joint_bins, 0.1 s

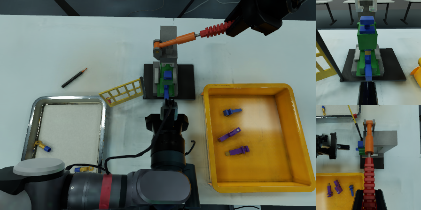R joints 40 -151 -50 -94 31 -47 20, 402 -139 320, -1 41 -91, 100 1 -1, 16. L joints -38 13 -82 -87 -55 87 -12, 288 -15 93, 93 1 -37, 1 -100 0, 0. Camera 139 14 612, 29 0 -96, 1 -100 1

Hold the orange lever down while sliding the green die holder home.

128 128 128 128 128 128 128 0 128 128 128 128 128 128 128 0
